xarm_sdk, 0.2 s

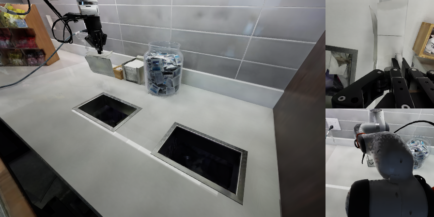R 675 140 197, -1 0 -100, 98 19 -1, 9. Camera 227 -578 403, 66 43 -61, 56 -83 2
arm.set_servo_cartesian([675.5, 139.9, 196.9, -179.7, 0.1, 101.1])
arm.set_gripper_position(85)

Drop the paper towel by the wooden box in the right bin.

arm.set_servo_cartesian([654.7, 55.8, 206.6, -180.0, 0.1, 100.8])
arm.set_gripper_position(0)
